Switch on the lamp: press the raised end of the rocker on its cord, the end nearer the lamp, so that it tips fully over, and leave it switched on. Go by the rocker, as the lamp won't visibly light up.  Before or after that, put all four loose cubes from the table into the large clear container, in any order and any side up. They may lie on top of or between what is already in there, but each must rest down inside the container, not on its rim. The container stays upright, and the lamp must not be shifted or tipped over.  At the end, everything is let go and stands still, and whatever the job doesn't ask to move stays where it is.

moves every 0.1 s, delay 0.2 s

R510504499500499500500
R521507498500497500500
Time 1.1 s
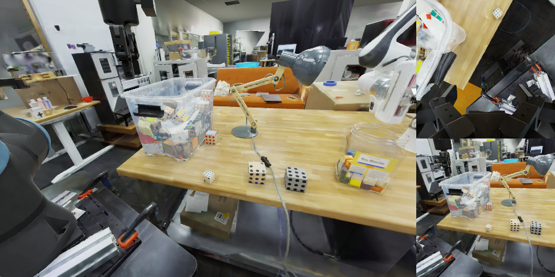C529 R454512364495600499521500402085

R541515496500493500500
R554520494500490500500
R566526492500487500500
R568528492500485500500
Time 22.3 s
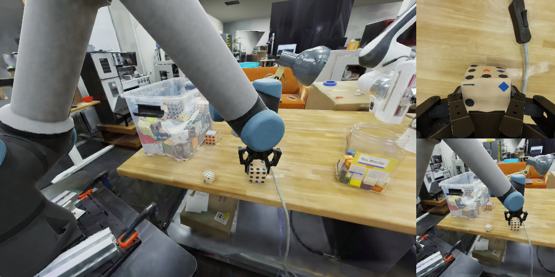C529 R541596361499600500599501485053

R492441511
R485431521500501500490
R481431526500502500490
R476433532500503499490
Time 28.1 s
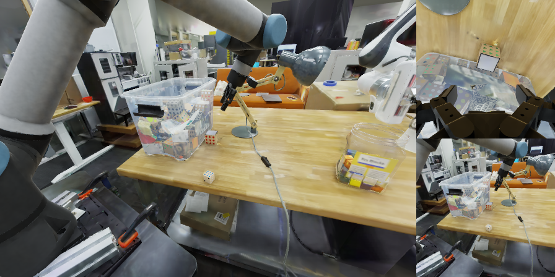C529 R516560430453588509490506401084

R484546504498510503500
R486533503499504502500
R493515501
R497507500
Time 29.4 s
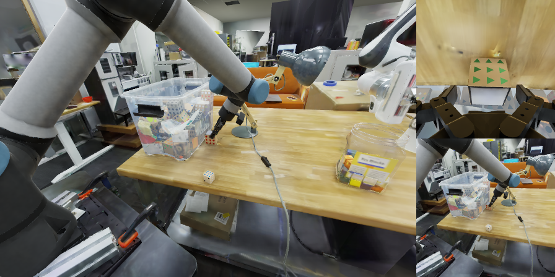C529 R503594432449585515472500404084

R499502500500499500460
R503495500500499500460
R504493499500500500460
R504494499500500499460
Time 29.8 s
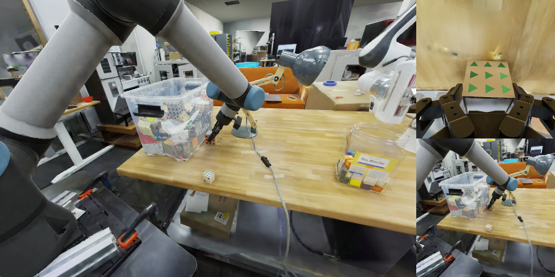C529 R501598432448584514473500404060

R504495500500500499460
R503497500500500499460
R502496501500500500460
R502497500
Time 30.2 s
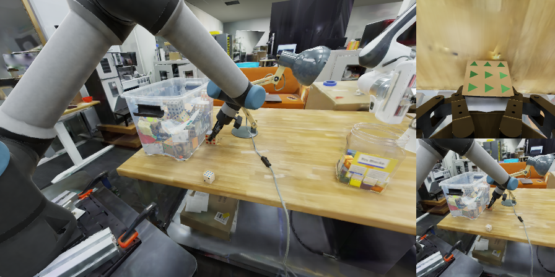C529 R502597432448585514473500404046

R502497500
hold
hold
hold
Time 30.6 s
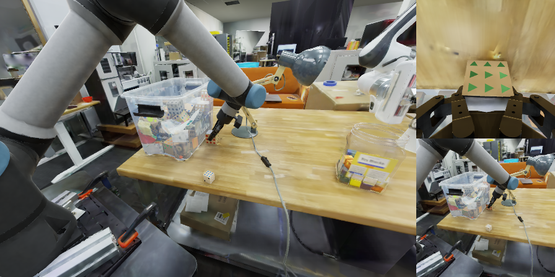C529 R502596432448584514474500404046

R507489499
R513479497
R524458495
R530445493
R535432493
R535429494500501499490
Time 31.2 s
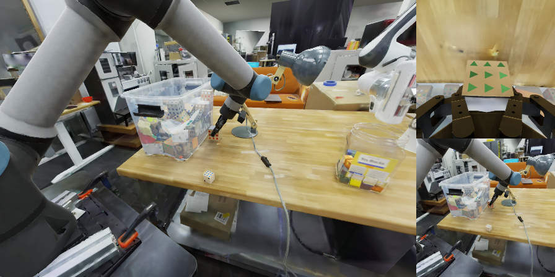C529 R507587431448584514474500404046

R532425498
R528424500500502499490
R520423505
R514422509501502500490
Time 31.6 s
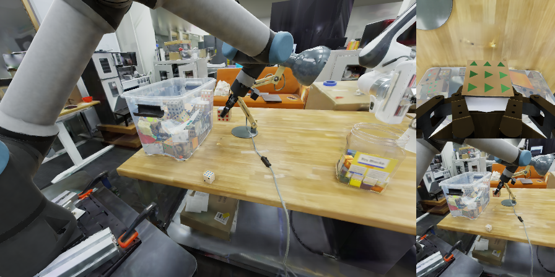C529 R519561429449585514473500404046

R500424518
R489426524500502500490
R469438534
R458447539500502500490
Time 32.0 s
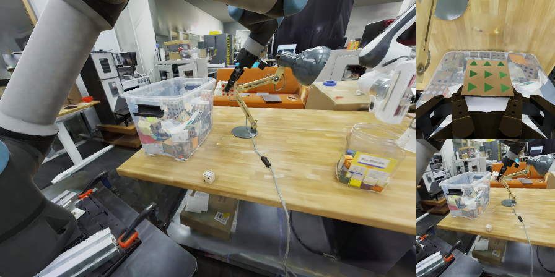C529 R522534433449584516471500404046

R444465544501502500490
R439474545
R433490545500502500490
R432498544
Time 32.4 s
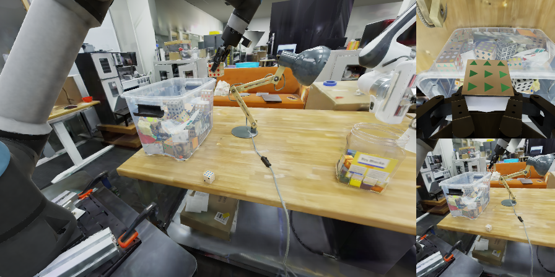C529 R507517447449585517468500405046

R432512541
R433518540500501500490
R435530537
R437535535500502500490
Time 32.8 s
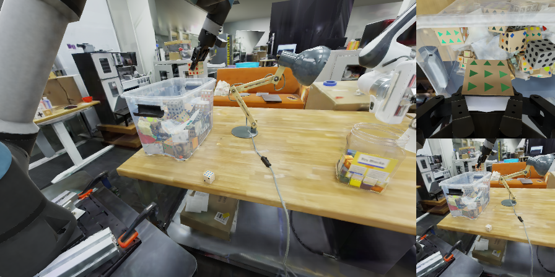C529 R483517462450585518467500406046

R446547529
R453553525
R469551516
R480545510
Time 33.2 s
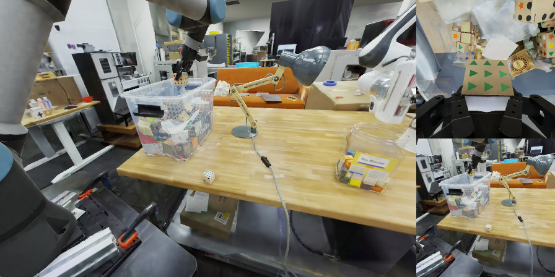C529 R463531474451585519465500406046

R491532504
R494525502
R497513501
R497509500
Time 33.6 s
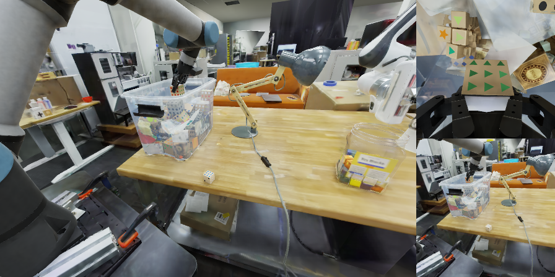C529 R457545478451585519465500406046

R497505500
R497504500
R497503501
R497503501
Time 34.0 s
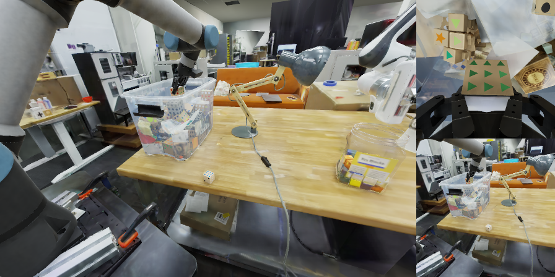C529 R456547478451585519465500406046

R498503501
hold
hold
hold
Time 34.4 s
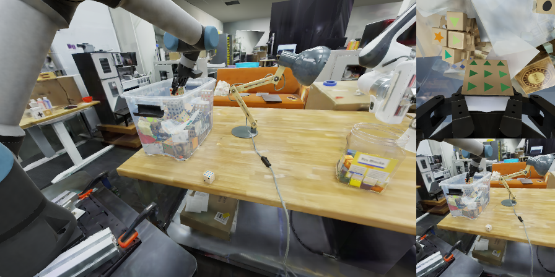C529 R456547478450585519465500406046

hold
R500500500500500500525
R500500500500500500525
R501489498500500500525
R503478496500500500520
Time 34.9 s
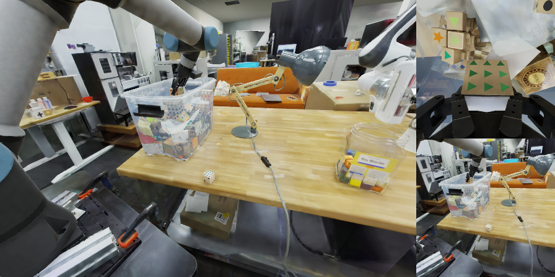C529 R456547478450585518465500406048

R511461482501500500520
R519451469501500499515
R529450452501495497514
R532456445501491495500
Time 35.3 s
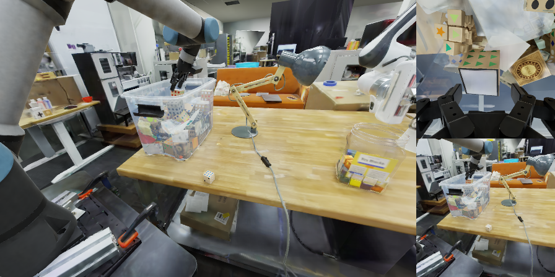C529 R457539474450585518465500406077

R536466437502486494500
R535471434503485493500
R536480431503482492500
R535484429503482491500
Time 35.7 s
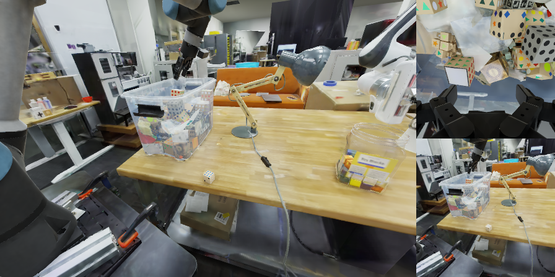C529 R467526458452587515474502403085

R535490428503480491500
R533494427503479491500
R532501427503477490500
R531505426503477489500
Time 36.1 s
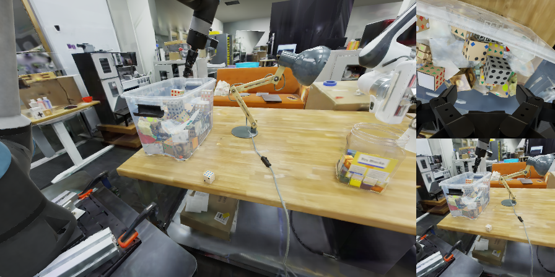C529 R481521430460591507502508400085

R529512427504477489500
R527517428504477490500
R523526430503477490500
R521531432503477489500
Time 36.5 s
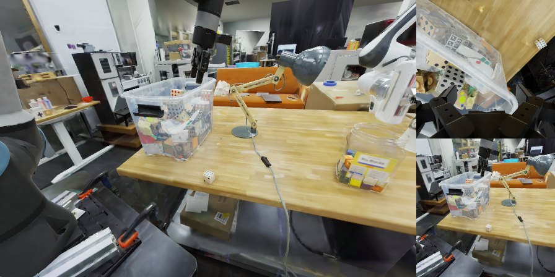C529 R491524404471596501532510406085

R516541437503478489500
R513547441503479490500
R507555448503480491500
R504559454503481491500
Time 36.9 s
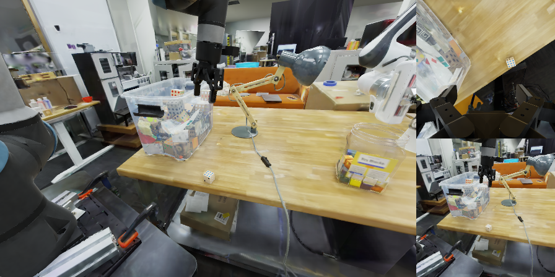C529 R498537381484599498559508419085

R500565464503482492500
R499569471502484493500
R497567481501488495500
R497564486501491496500
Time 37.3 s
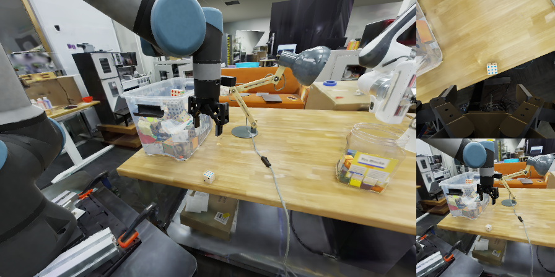C529 R499560366495600499577504436085

R498548492500495498500
R499537494
R500517497
R499508498
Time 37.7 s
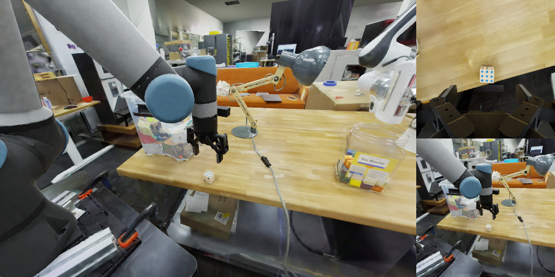C529 R499581362499600500584501445085

R500500498
R500500498
R500500498
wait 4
R500509500500502499475
R500519500500505499475
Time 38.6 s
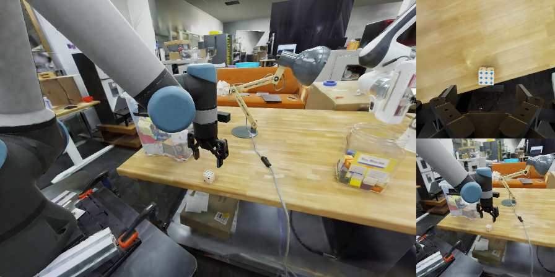C529 R499584361499600500583501445085

R500534500500505500476
R500541501500503501491
R499537501
R499528501
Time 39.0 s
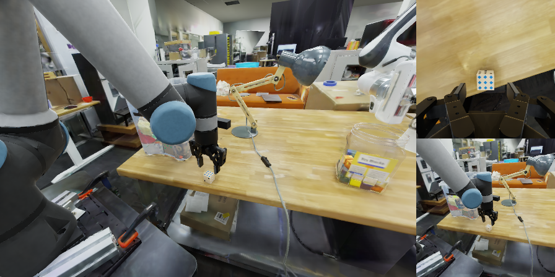C529 R499590361500600500581500441059

R499512501500500500460
R499502501500500500460
R499494501501500500460
R499493501501500500460
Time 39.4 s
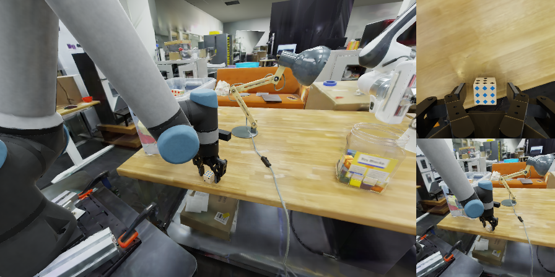C529 R499600361499600500581500441051

R499495501500500500472
R499497500500500500472
R499499501500500500472
hold
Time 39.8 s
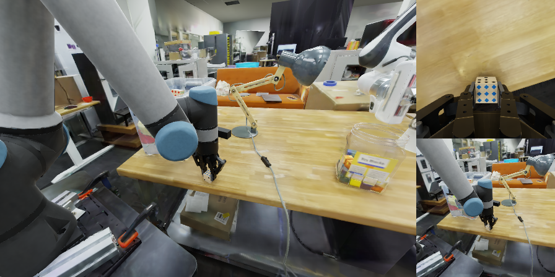C529 R499598361499600500581500441028

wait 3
R501488501
R501477501
R501455502
R501441503
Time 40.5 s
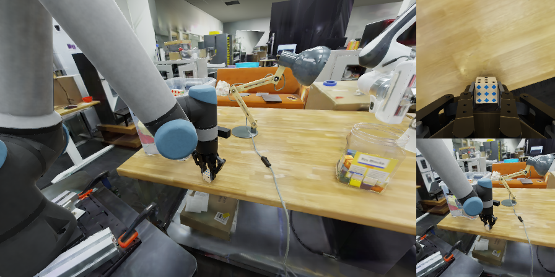C529 R498596361499600500580501441028

R501427507500499500490
R501425509500498500490
R500424515500497499490
R500425517500496499490
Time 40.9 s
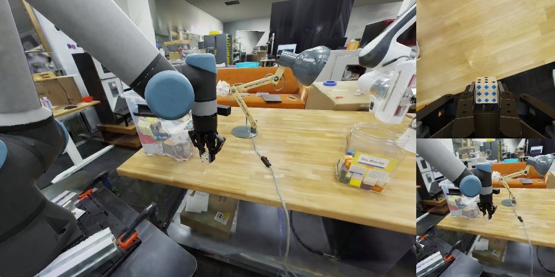C529 R498575363499600500581501441028

R498427525500496499490
R497428528500495500490
R492434538500495500490
R490437543500495500490
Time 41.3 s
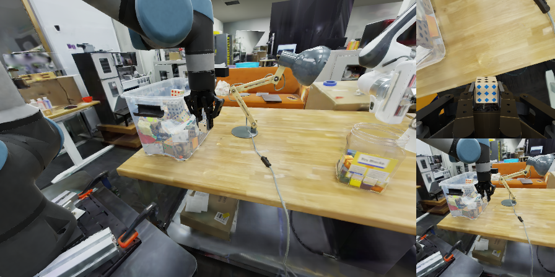C529 R498551368499600500583500444028

R484447552500495500490
R481453556500495500490
R475466562500495500490
R472472565500495500490
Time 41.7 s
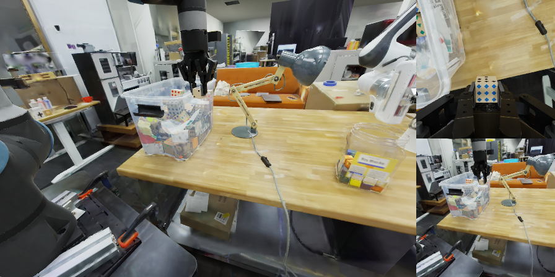C529 R494526386499600500587500450028

R467484567500495500490
R465490567500495500490
R461500567500495500490
R460504566500495500490
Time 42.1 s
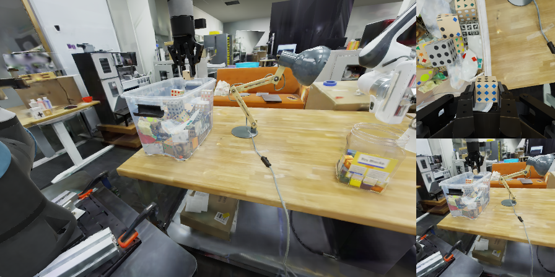C529 R485516406500600500589500455028

R458513563500495501490
R457518561500496501490
R457528558500497500490
R458534556500497500490
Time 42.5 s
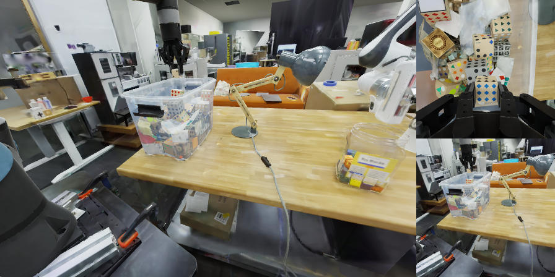C529 R468518432500600500592501462028

R463545547
R468551540
R479549525
R487542514
